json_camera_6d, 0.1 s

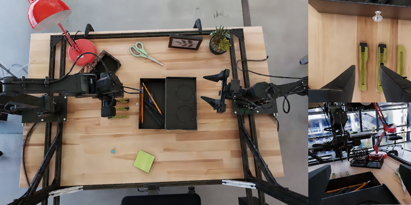R 200 -59 790, -98 -21 -1, 20 -94 28, 80. L -166 -23 890, 36 15 92, 5 98 -18, 26. Camera 970, 0 -17 -98
{"right": {"position": [0.200, -0.059, 0.790], "rotation": [0.067, -0.274, -0.959, 0.197, -0.939, 0.282], "gripper": 0.080}, "left": {"position": [-0.166, -0.023, 0.890], "rotation": [0.932, -0.110, -0.346, 0.050, 0.983, -0.176], "gripper": 0.026}}

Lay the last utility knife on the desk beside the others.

{"right": {"position": [0.200, -0.059, 0.790], "rotation": [0.065, -0.274, -0.960, 0.197, -0.939, 0.281], "gripper": 0.080}, "left": {"position": [-0.167, -0.024, 0.881], "rotation": [0.934, -0.105, -0.343, 0.046, 0.983, -0.176], "gripper": 0.026}}
